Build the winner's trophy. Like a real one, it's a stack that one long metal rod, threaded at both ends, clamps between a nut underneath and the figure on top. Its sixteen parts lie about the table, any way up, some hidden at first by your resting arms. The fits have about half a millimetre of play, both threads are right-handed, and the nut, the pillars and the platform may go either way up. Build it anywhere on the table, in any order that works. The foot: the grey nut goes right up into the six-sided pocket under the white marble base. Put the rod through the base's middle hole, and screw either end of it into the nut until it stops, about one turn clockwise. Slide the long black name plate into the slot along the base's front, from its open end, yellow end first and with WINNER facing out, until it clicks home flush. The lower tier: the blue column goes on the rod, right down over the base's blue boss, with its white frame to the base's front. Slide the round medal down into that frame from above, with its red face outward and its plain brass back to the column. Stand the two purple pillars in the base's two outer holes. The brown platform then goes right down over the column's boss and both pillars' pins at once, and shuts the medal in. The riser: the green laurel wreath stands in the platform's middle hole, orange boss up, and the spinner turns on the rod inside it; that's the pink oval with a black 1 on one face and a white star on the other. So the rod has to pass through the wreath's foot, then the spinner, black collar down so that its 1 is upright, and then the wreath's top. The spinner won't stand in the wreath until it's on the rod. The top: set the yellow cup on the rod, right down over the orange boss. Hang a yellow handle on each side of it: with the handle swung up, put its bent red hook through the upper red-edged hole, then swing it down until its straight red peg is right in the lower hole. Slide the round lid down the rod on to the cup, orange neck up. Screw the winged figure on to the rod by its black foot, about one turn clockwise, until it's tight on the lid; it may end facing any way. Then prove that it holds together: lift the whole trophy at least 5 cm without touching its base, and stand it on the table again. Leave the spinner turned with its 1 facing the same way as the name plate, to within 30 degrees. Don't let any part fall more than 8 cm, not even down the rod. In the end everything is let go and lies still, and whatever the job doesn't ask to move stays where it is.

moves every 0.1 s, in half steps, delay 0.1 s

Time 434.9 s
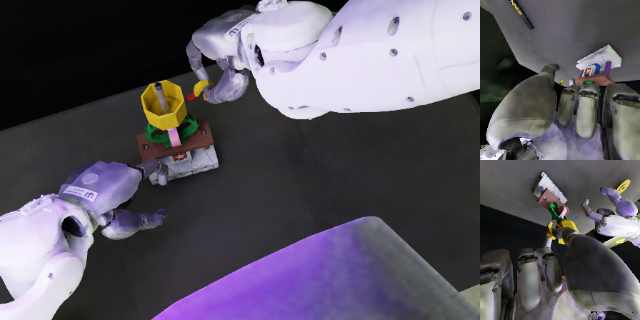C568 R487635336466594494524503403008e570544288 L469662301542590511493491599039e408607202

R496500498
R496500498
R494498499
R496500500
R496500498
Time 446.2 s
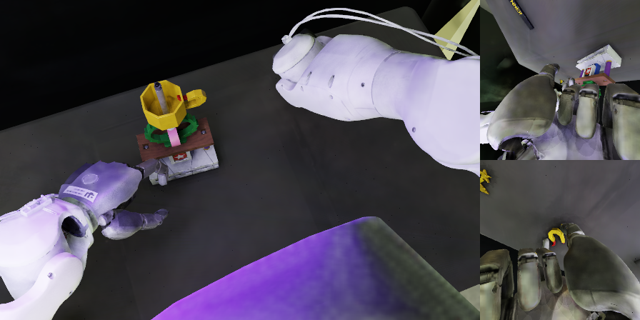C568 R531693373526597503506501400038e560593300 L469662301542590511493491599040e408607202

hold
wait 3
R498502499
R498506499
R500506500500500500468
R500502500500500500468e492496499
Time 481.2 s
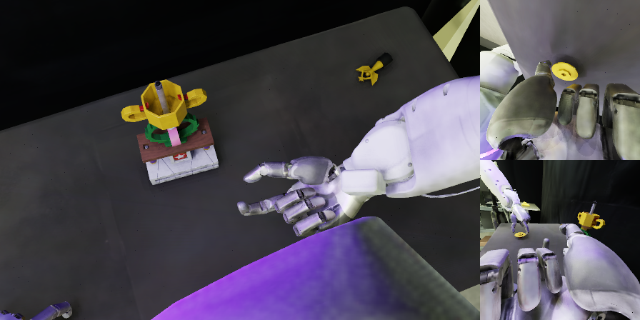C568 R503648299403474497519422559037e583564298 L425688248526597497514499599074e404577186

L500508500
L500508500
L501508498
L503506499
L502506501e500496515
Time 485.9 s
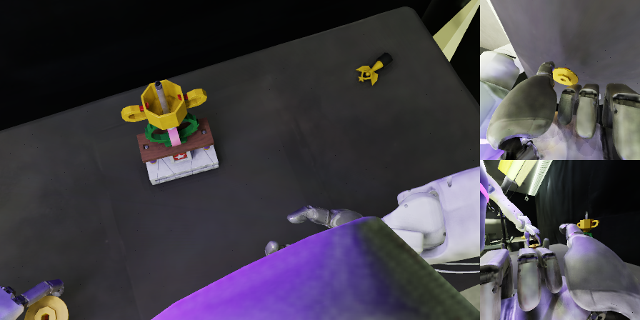C568 R517651285421439511551446567037e613597289 L428670264518598506530489595061e408565194

L622414628534558511490e534448610
L668418614533564504490e545454617
L705428585530568496490e558464619
L723440546526566492490e564476610
L721452512519562487490e567486599
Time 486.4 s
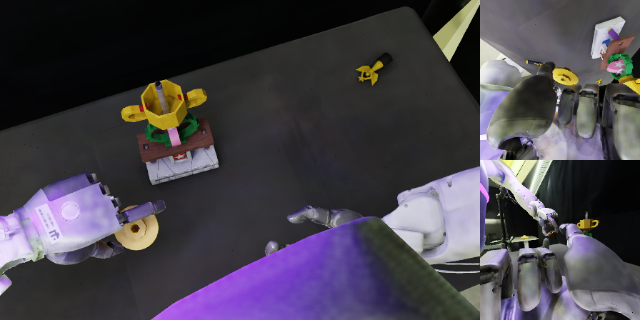C568 R517651285421439511551446567037e613597289 L474649290526594524575465556061e419554221

L697462487514554484490e563494584
L653472473508542486490e551500561
L590484477504524491490e531502534
L533496491502510496490e512502512
L505500498
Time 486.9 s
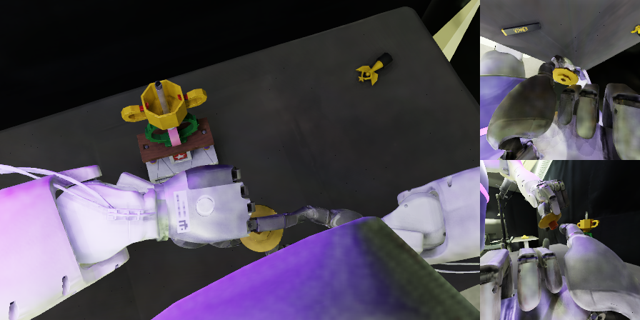C568 R517651285421439511551446567037e613597289 L506642286542589520584454528061e430553236

hold
hold
hold
R491494500
R481488502499502502500
R478486505
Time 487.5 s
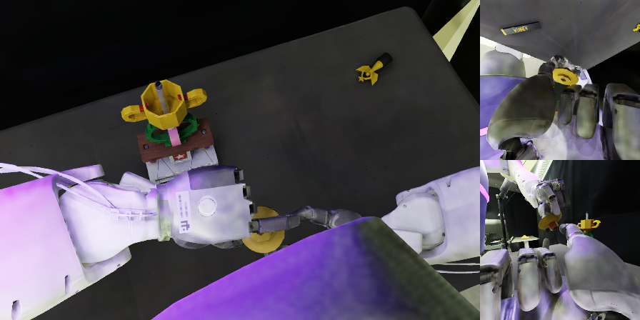C568 R515650285422439512552447567037e612597289 L506642286542589520584454527061e430553236

R479486503
R480486504e503504497
R480484504e504506495
R486490502
R490492502
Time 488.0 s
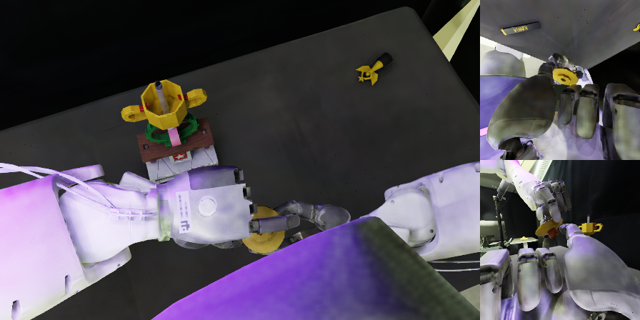C568 R510646286422439512552447567037e612597290 L506642286542589520584454527061e430553236

R495496502500500500462
R497500501500500500462
R498500499502498501484
R500498500502500501484
R500498500500500500484
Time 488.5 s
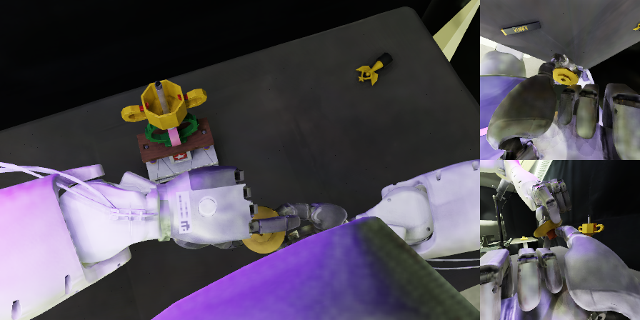C568 R509646286422439511552446566018e611597290 L506642286542589520585454527061e430553236

hold
hold
hold
hold
L500500500500498500516
L500500500500498500516
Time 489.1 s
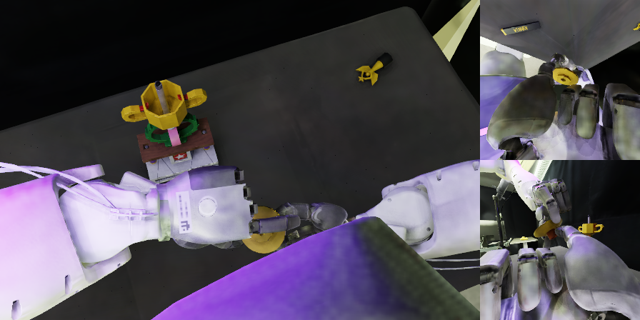C568 R509646286422439512552446567018e611597290 L506642286542589520584454527065e430553236

L499500502500500500515
hold
hold
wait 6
L490476493
L479452488
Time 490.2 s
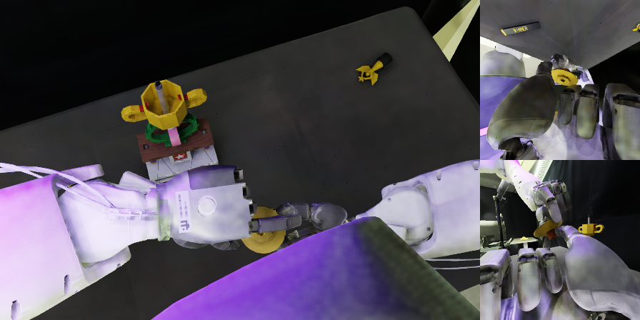C568 R509645286422438511552447567018e611597290 L506640285542589520584454527072e429552234

L481436494
L488430497e474480451
L496458500e481496469
L497488501
hold
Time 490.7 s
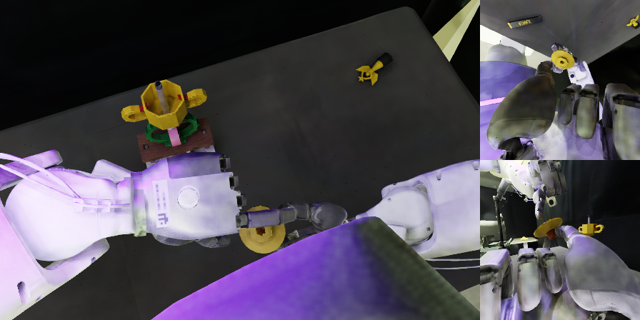C568 R509645286422438511552447567018e611597290 L503629284542588520584454527072e424548225

hold
L489504510498492499500e495506498
L460518535495470496500e477522487
L420540560494444495500e456544476
L379566568491428496500e444560464
L346588559486418498500e443568452
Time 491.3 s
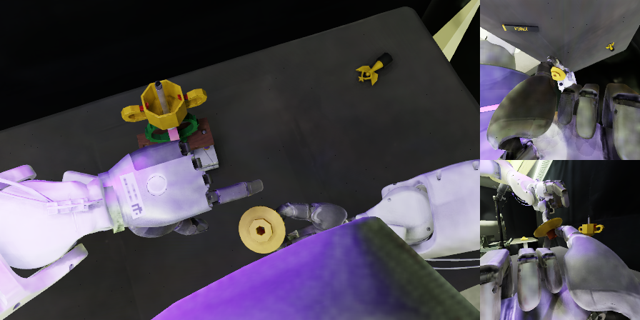C568 R509645286422438511552447567018e611597290 L487637295535588530567453557072e418555220

L328602536484416501500e448570446
L331604509484422506500e458562443
L358590488486438507500e470550451
L411558484491464505500e484530468
L467522491497486503500e494510489
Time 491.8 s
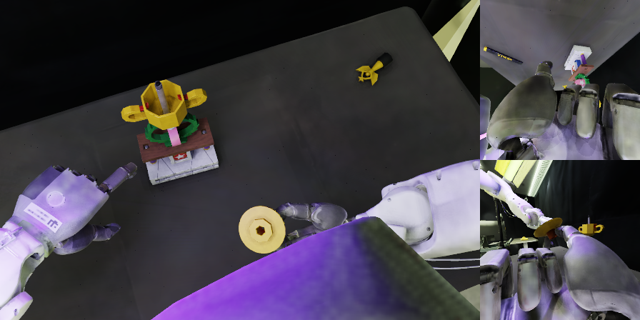C568 R509645286422438511552447567018e611597290 L449660298511594533522465591072e408569209

L495504498
hold
hold
hold
R497500497503498499490e497498503
R486498487509490495490e490492507
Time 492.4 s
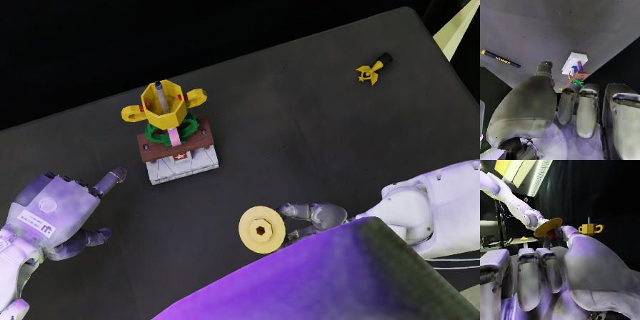C568 R509646286422439511551446567018e610596291 L449660298511594533522465591072e407570208

R473496477519480491490e483484512
R464496468531472485490e476474518
R459500464541468481490e469464521
R459506464552466478490e463454523
R463514474564464474490e460442521
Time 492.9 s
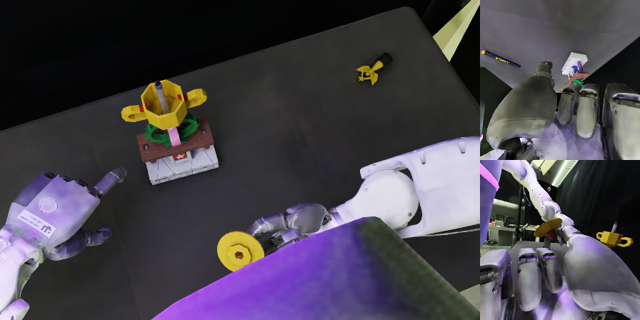C568 R499646277416459466521416550018e603586295 L449660298511594533522465591072e407570208

R470518493574466472490e457432518
R474520514583470472490e455422512
R477514540593474474490e454414503
R478502567598478477490e456410495
R476482590602482483490e458406485
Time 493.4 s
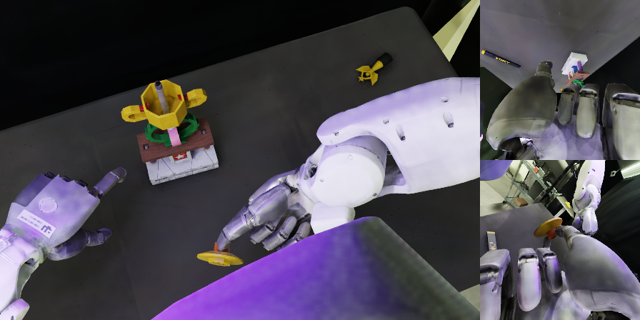C568 R493649287425525438493405470018e592566295 L449660298511594533522465591072e407570208

R475458603602486489490e462408476
R470432609602488494490e466410469
R466412603597490500490e469416462
R466396590589490503490e473424457
R467390573579490505490e478432457
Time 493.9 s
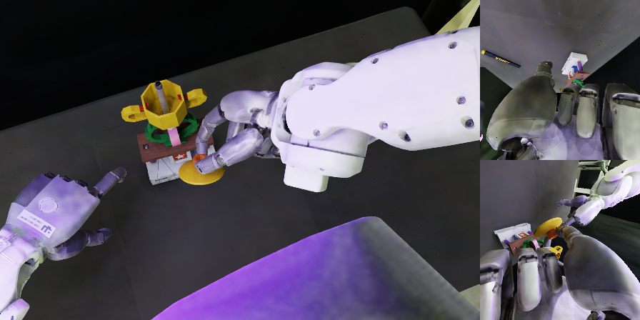C568 R484628314431568476498464407018e584545288 L449660298511594533522465591072e407570208

R471394555567492506490e481444459
R475406535554492507490e486456463
R482428520540494505490e491468472
R489458510523496504490e494482484
R497486503508498501490e498494495
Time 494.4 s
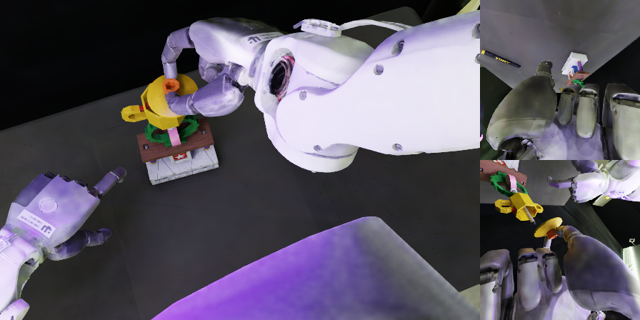C568 R480609321428570498504501400018e580535281 L449660298511594533522465591072e407570208

hold
hold
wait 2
R491510516e487508509
R470534546499504497490e460528530
R457556562e443546542
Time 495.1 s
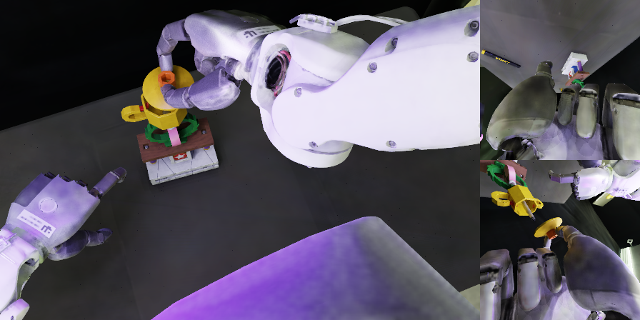C568 R475614328428570500502502400018e577537283 L449660298511594533522465591072e407570208

R464550545e454542534
R484524515e480518515
R497504501
R500502500
R498502499
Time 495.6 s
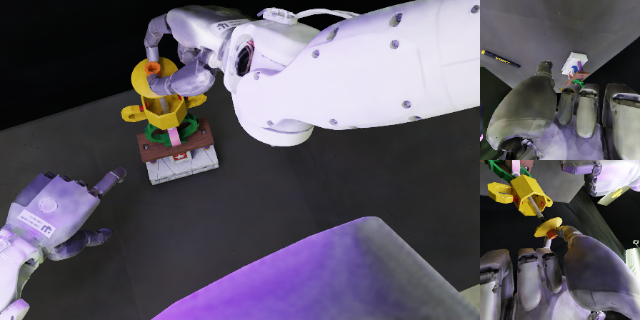C568 R472618332429570499502501400018e571543287 L449660298511594533522465591072e407570208

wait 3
R499502502
R497504503
R497504503
R496504505
R496504505
R497504501
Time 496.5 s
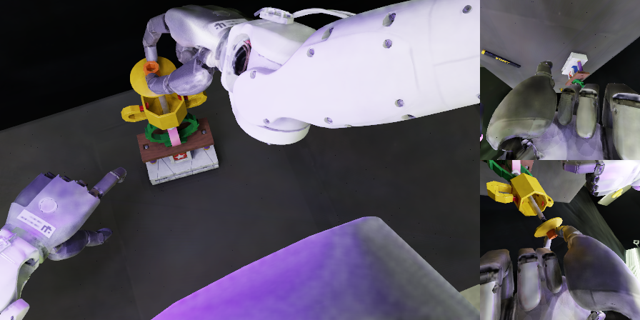C568 R471619333429570499502501400018e570543288 L449660298511594533522465591072e407570208

R498504499
R500506500
R500506500
R499504502
R499504502
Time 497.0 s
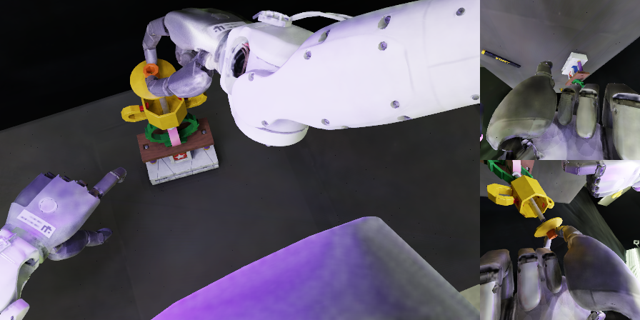C568 R471621332429570499502501400018e570544288 L449660298511594533522465591072e407570208

R500506500
R500506500
R500506500
R500506500
R500508500
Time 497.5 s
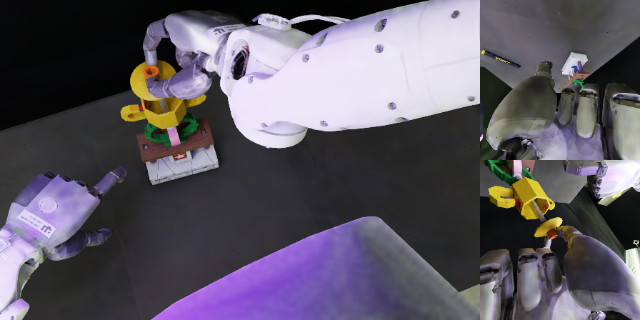C568 R471621333429570500502502400018e569544289 L449660298511594533522465591072e407570208

R500500500
R500500500
hold
hold
hold
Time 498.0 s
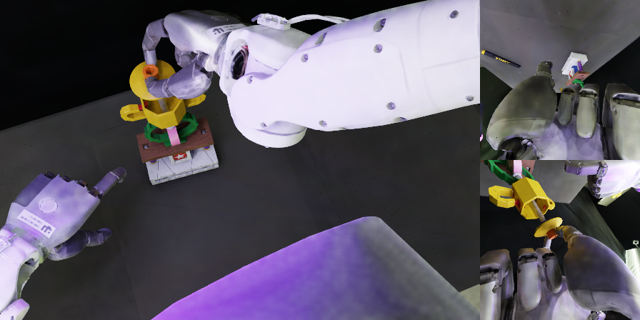C568 R471621333429570499502501400018e569544289 L449660298511594533522465591072e407570208

R500500500
R500496500
R500494500
R502496501
R504498500
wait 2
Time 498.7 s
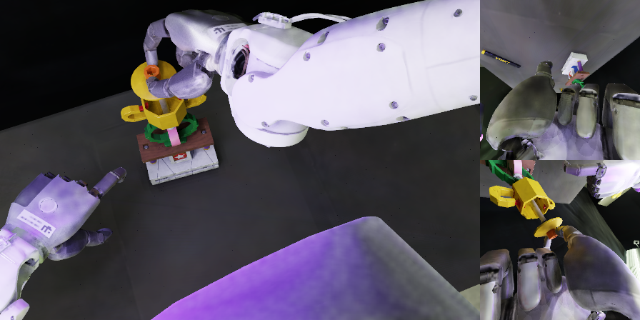C568 R471621332429571499502501400018e569544288 L449660298511594533522465591072e407570208

R500502500
R500504500
R500506500
R500506500
R500508500
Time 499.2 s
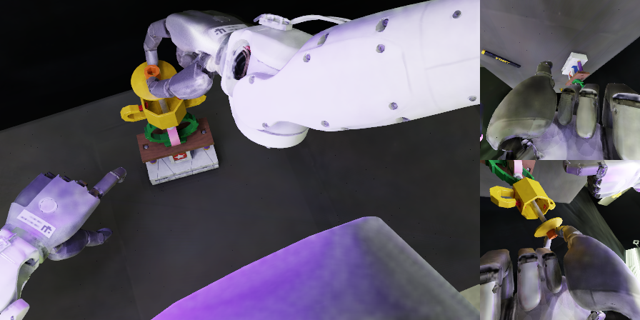C568 R471621333428570500502502400018e569544289 L449660298511594533522465591072e407570208

R500500500
R500500500
hold
hold
hold
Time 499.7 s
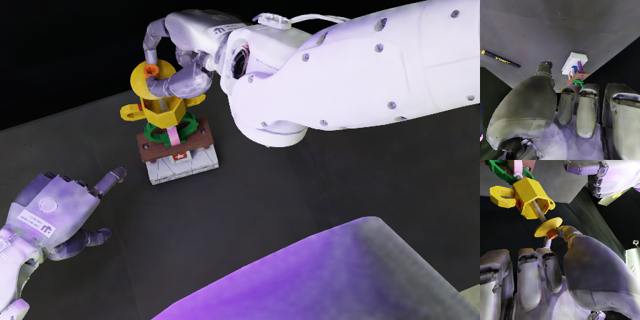C568 R471621333429570500502502400018e569545289 L449660298511594533522465591072e407570208

hold
R500498500
R500496500
R500496500
R501496498
R503496497
hold
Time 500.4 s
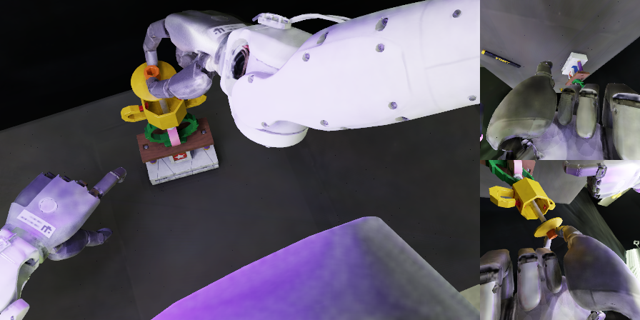C568 R472621332429571499502501400018e569544288 L449660298511594533522465591072e407570208

hold
R499500502
R499502502
R499504502
R499504502
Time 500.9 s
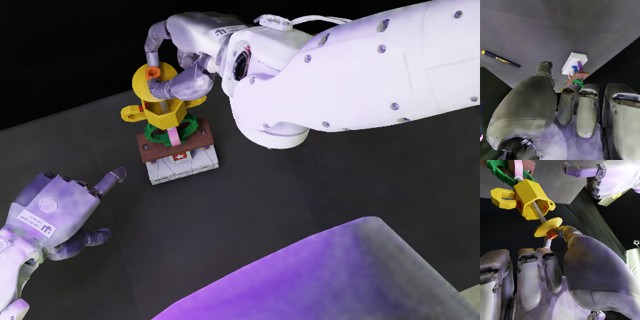C568 R472622332429571499502501400018e570544289 L449660298511594533522465591072e407570208

R500506500
R500506500
R498504499
R498504499
R500506500
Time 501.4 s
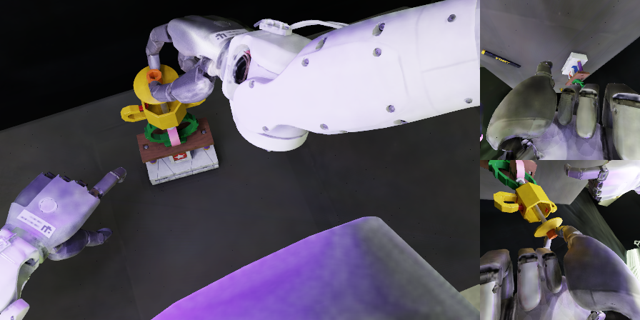C568 R472624332429571499502501400018e569545289 L449660298511594533522465591072e407570208

R500506500
R497504501
R500504500
R501504498
R501504498
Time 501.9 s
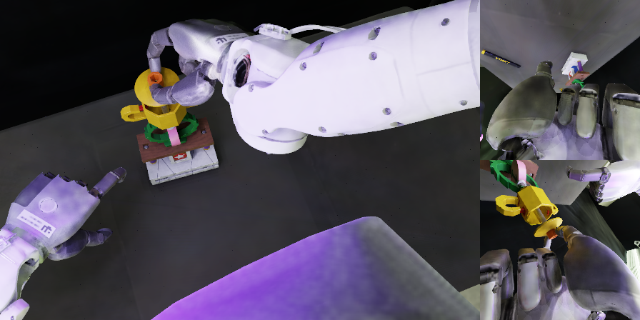C568 R472626332429571499502501400018e569546290 L449660298511594533522465591072e407570208

R500504500
R501506498
R501506498
R501506498
R500504500
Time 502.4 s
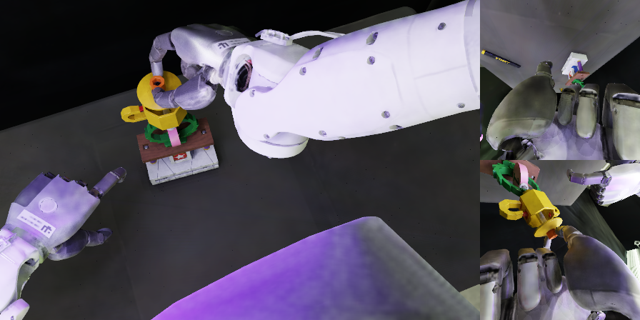C568 R472627332429570499502501400018e568547290 L449660298511594533522465591072e407570208

R500504500
R500506500
R500506500
R498504499
R498506499
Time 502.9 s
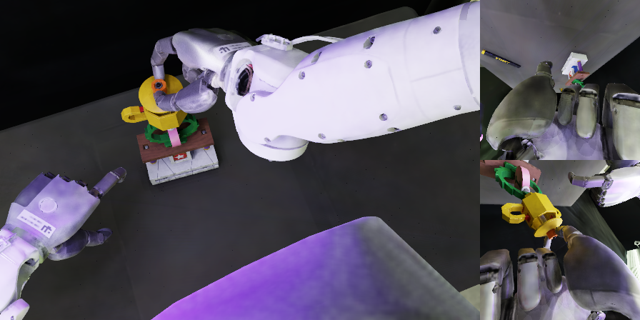C568 R472629332429571499502501400018e568548291 L449660298511594533522465591072e407570208

R500506500
R500504500
R500504500
R500506500
R500506500
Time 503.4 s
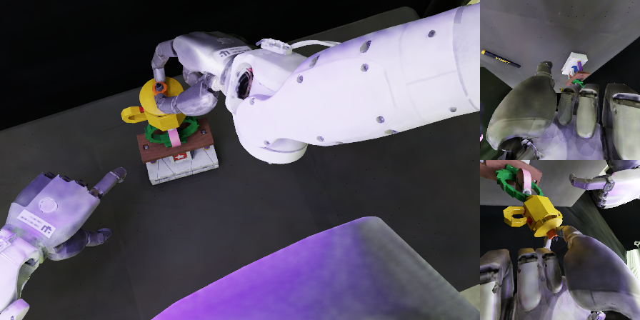C568 R472631332429570499502501400018e567549291 L449660298511594533522465591072e407570208

R497506501
R497506501
R500504500
R500502500
R500502500
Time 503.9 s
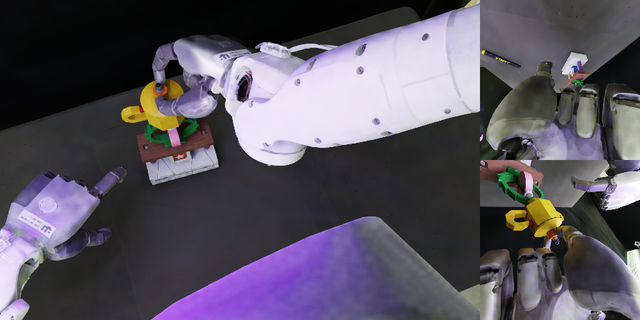C568 R472632332429571499502501400018e567550292 L449660298511594533522465591072e407570208

R500502500
R500504500
R500504500
hold
Re506508505
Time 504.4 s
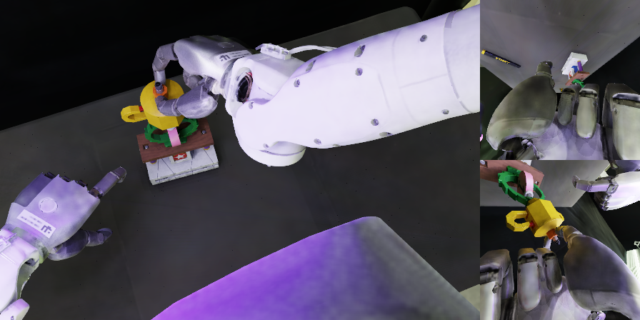C568 R472632332429570500502501400018e567550292 L449660298511594533522465591072e407570208

Re506508505
hold
hold
hold
R501502498500500500517
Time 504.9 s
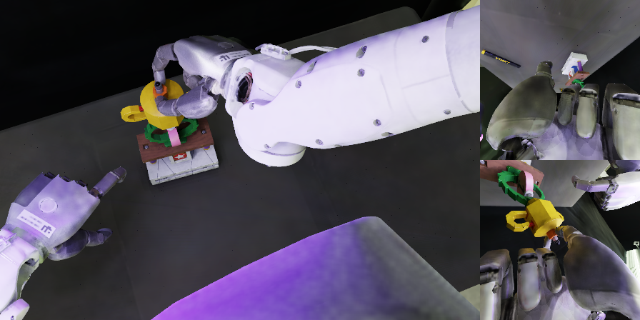C568 R472632332429570500502502400018e567551292 L449660298511594533522465591072e407570208

R501502498500500500517
R500502500500500500515
hold
hold
hold
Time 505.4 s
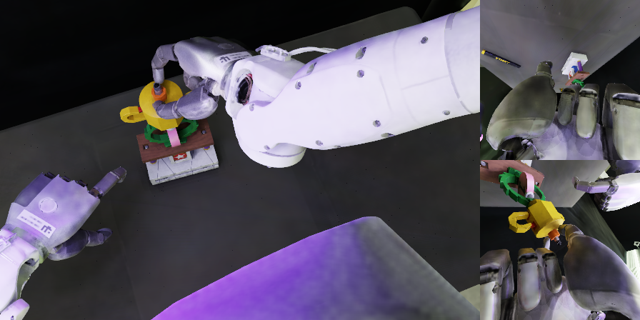C568 R472633332429570500502501400031e569550292 L449660298511594533522465591072e407570208

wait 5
R520478494
R540456490
R543436473
R542426455
R534430450
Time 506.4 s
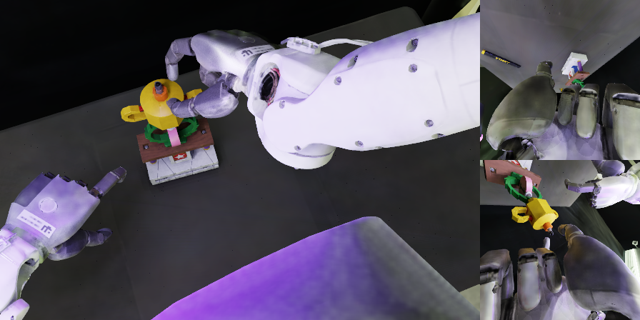C568 R481621325429570499502501400031e577543287 L449660298511594533522465591072e407570208

R527440451
R515466472
R503490493
hold
hold
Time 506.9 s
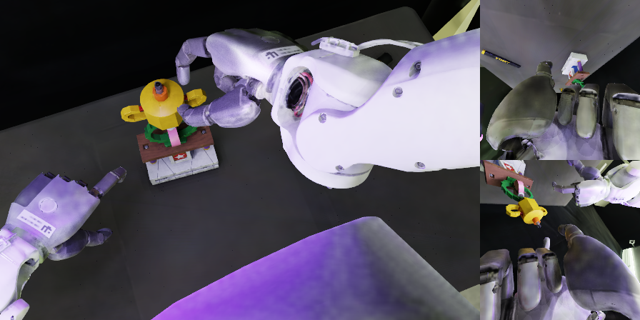C568 R484613319429570500502502400031e584537282 L449660298511594533522465591072e407570208

hold
R500502500e499502502
R498512499503494499500e499508508
R495524496505486498500e496514514
R493538490504482495500e495522522
R493550486506476492500e492530527
R494560480508470493500e491536529
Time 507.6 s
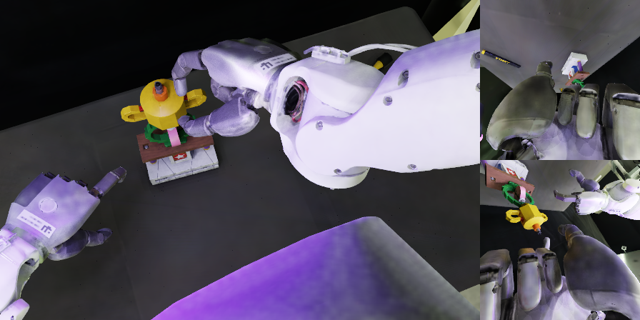C568 R483621317432573493516506401031e583541286 L449660298511594533522465591072e407570208

R497572472508468493500e491542533
R501582465509464491500e491548533
R506590457507462490500e491554533
R514596449507458490500e494556532
R521600444505456489500e494560528
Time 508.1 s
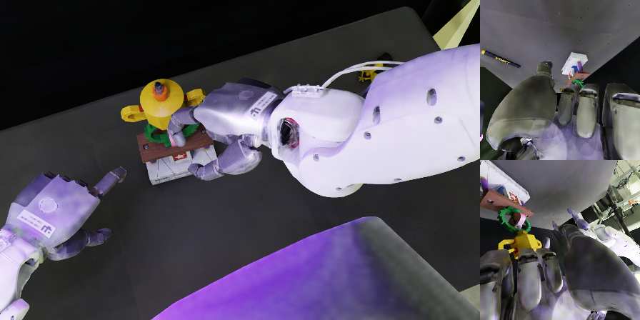C568 R484646306445580475553510416031e580556294 L449660298511594533522465591072e407570208

R529602436505456489500e495560526
R538600431503458488500e496562523
R543598430502458490500e498560519
R548592429502458490500e500558515
R549584430500462491500e501554512
